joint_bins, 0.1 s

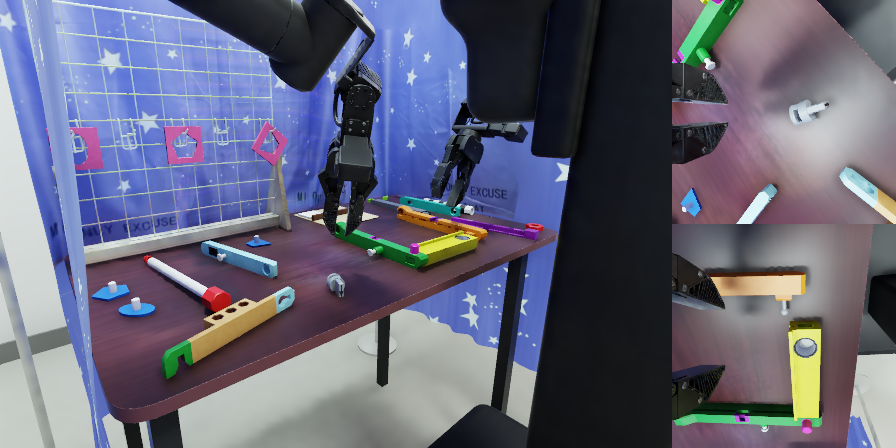R joints 111 -98 -73 -131 47 -26 30, 211 -146 92, 1 49 -87, 3 87 49, 57. L joints 81 109 31 -153 -89 -24 -60, 179 189 93, 34 -11 -93, 61 78 13, 20. Camera -332 594 281, 76 -59 -27, -61 -79 -1

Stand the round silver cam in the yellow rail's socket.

128 128 128 128 128 128 128 134 169 88 129 131 83 155 166 47
